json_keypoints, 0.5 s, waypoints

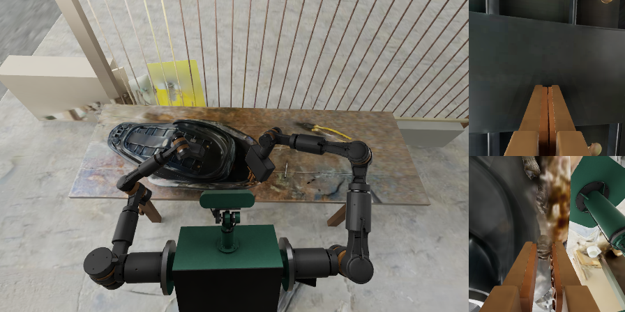R 393 -112 154, -21 29 -93, -90 -43 7, 8. L 561 168 111, 33 -11 -94, -30 -95 0, 0. Camera -139 6 1196, 53 -4 -85, -3 -100 2
{"right": {"points": [418.3, -145.9, 266.2, 405.2, -105.8, 153.1, 380.3, -117.7, 155.1]}, "left": {"points": [521.6, 180.4, 223.6, 558.3, 158.0, 111.1, 564.2, 177.1, 111.0]}}

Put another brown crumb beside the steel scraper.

{"right": {"points": [469.2, -295.2, 225.8, 467.6, -268.1, 108.5, 449.6, -276.9, 108.4]}, "left": {"points": [521.7, 180.4, 223.6, 558.3, 158.0, 111.1, 564.2, 177.1, 111.0]}}
